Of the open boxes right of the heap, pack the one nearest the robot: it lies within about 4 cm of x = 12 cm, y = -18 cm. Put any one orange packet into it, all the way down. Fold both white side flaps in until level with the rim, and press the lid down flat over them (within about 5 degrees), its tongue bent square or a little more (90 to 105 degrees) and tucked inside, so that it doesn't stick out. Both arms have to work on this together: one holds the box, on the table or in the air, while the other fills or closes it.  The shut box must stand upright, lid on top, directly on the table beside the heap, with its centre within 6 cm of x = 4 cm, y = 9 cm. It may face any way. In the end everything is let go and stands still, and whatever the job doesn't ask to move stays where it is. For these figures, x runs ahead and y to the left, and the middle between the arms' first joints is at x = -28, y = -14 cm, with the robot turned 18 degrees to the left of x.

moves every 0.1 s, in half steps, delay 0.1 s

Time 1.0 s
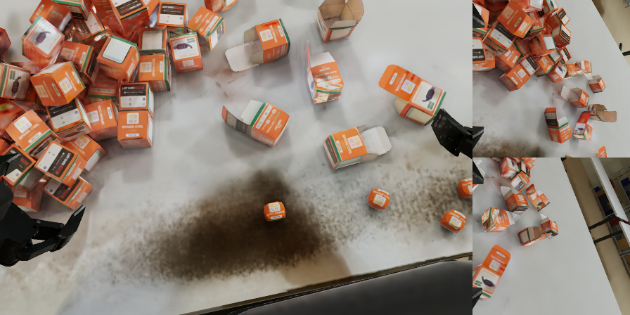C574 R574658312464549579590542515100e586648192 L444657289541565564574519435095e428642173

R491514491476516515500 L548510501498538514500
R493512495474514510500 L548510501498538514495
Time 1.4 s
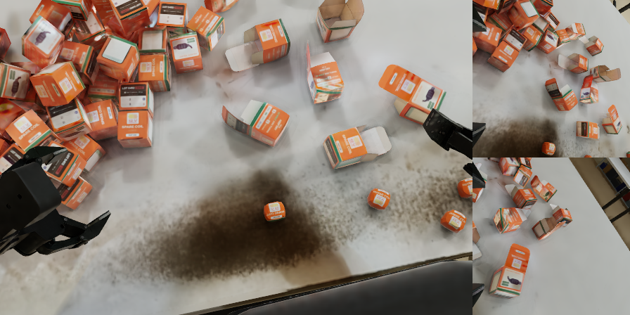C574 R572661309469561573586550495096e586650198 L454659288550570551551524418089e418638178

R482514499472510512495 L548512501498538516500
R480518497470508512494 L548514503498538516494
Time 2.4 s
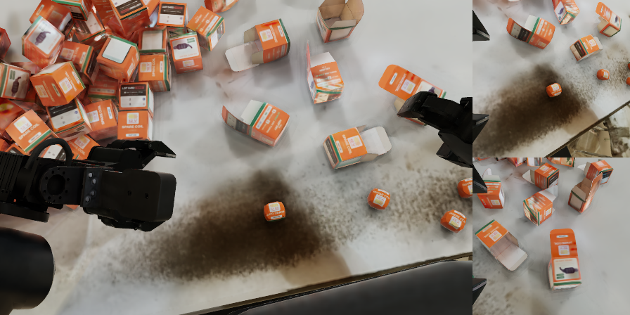C574 R564669308464586538571551451086e607646212 L478667288552584513482526405075e408634207

R475518503472510512500e523490534 L550520503500538514500
R475520503470512510495e531486535 L550520505500538512495
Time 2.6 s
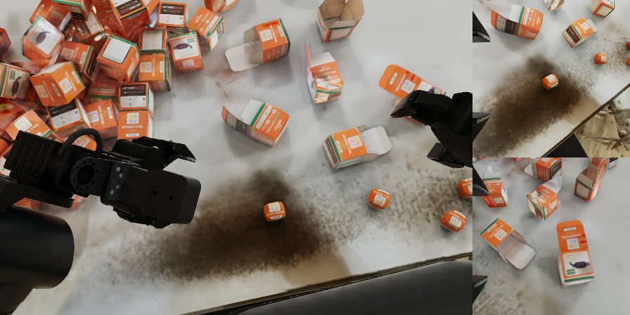C574 R562671308462588530567548443082e607646216 L483669288549587506468524408072e410635213

R480522501471512506500 L550520505498538512500
R476520501473514508500 L548524505498538514494
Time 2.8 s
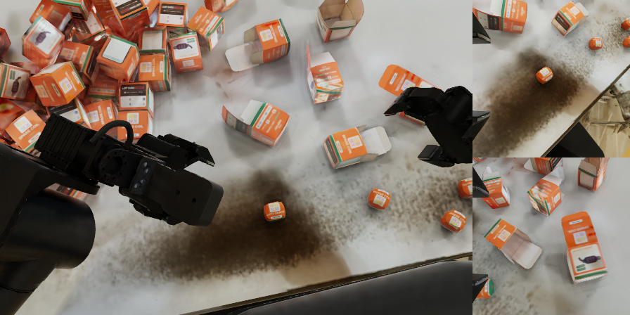C574 R560674308461589522562544435080e610645219 L488672288545589499455522414070e413636219

R477520503473516506500e531480541 L548524505500538514500e526488574
R477522503471516504500e536476546 L548526503500536514495e524482574
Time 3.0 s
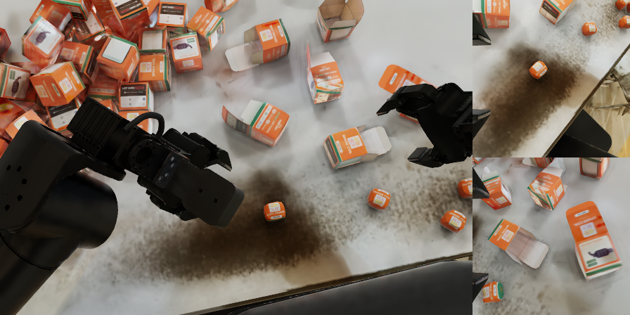C574 R558676309459590516557539427079e611644223 L493674288540591492442519420067e416636226

R477524503471516502500 L546524505500538516500
R475522505474518500494 L548526503500538514495
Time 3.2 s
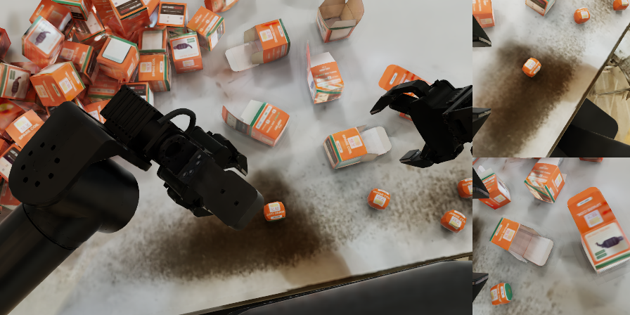C574 R556678309459591509551531420079e614642227 L498677288534593487432515429064e419634233

R475520505474518500494e515482553 L548528505500538514500
R479518505476516497493e516478555 L542528504498534514495e541474568
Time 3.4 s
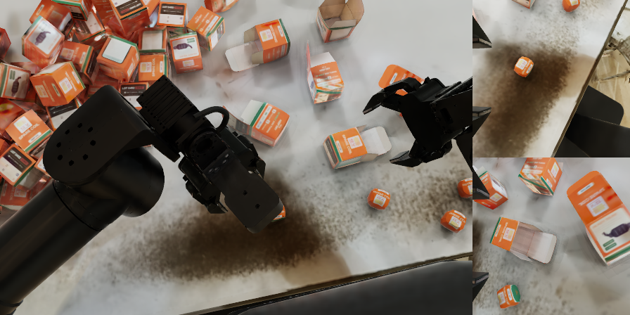C574 R553680309458591503545523414076e615641231 L502680288528595483422512439061e424634240

R485516506480514495500 L536524503498530512500e531466563
R483512504484512498500 L523520505501524510500
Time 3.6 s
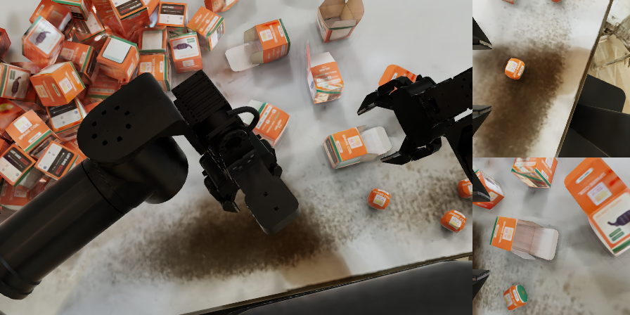C574 R552682310460592498540515410072e616639236 L507682288522595479415508448059e428632246

R490508501490506499500e512484528 L516510504501514506500
R492506501492504497500e516480529 L512508504501510504500
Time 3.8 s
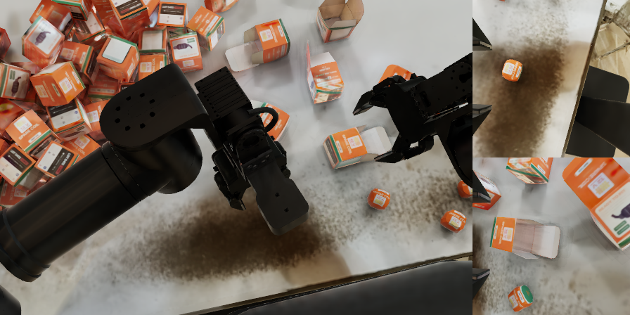C574 R550683310460591495536511407071e616639239 L509684288517596477411505455058e431630250

R497506504493506495500 L512510502501512504500e512472532
R492506503492506497500 L514510500499512506500e511468536
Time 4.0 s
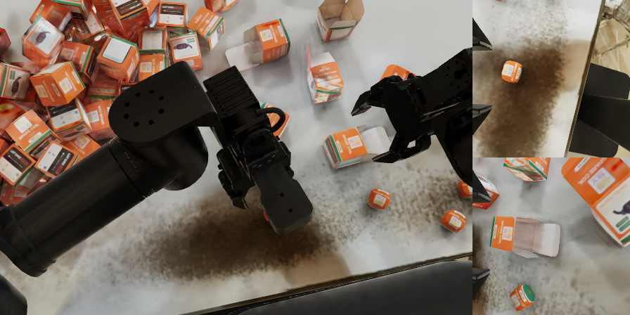C574 R550684310461592493535508407071e617637242 L510685288516596477410505458058e432629252

R494506501494504499500e509484523 L507506505501510506500
R494504501496504499500e519476525 L510506503499508504500
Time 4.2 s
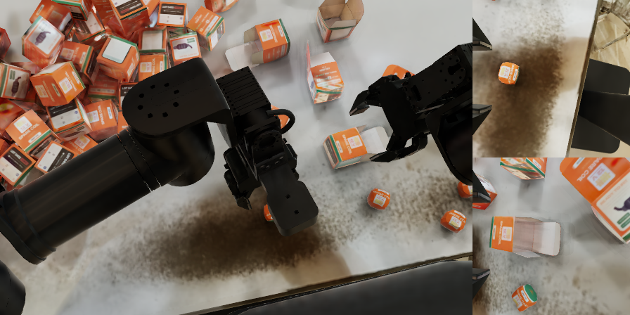C574 R549684310461592491533505406071e617637244 L512686288513596476408503461058e433626255

R502504502497502495500 L508506501499508504500
R496502501494502497500 L510506501500508502500e509476523
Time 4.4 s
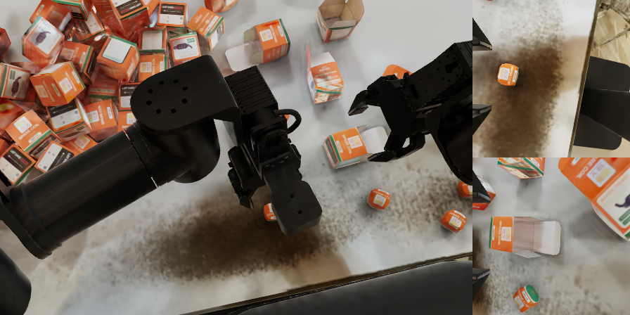C574 R549685310462592491531503405071e618635246 L512687288511596476407501464058e435625256

R496504501494504499500 L510506501500508502500e508472525
R496502501e515476522 L501504504501506504500
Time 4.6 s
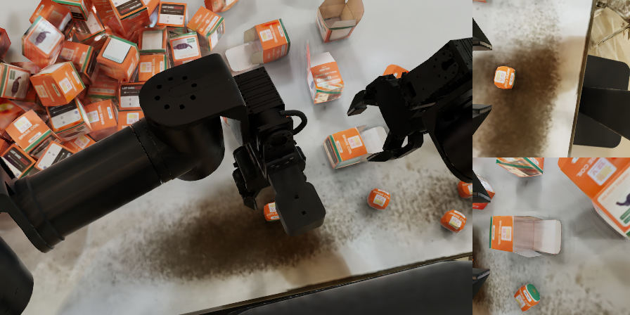C574 R549685310463592489531501405071e618634247 L514687288510596475406501466058e436623258

Re519474521
R504500503
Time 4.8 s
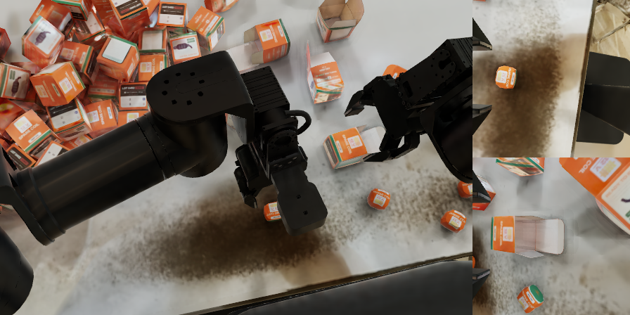C574 R548686310462592489529500404071e619633248 L514688288509596475405500468058e437622259

hold
hold
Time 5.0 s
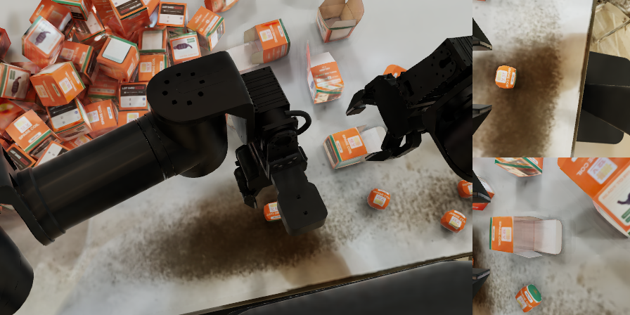C574 R548685310462592489530501405071e620631249 L514688288509596475405500468058e437622259

hold
hold
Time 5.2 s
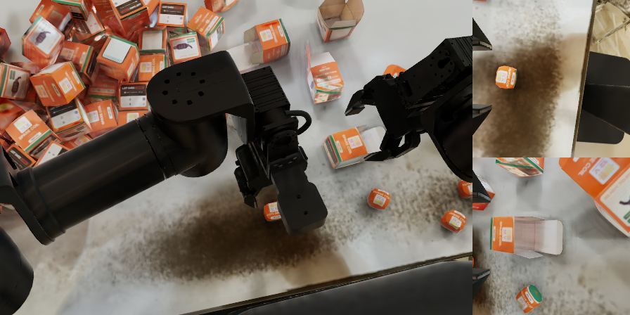C574 R548686310462592489530501405071e620632249 L514688288509596475405500468058e437622259

R498522500 L503522496
R494542501 L505542493
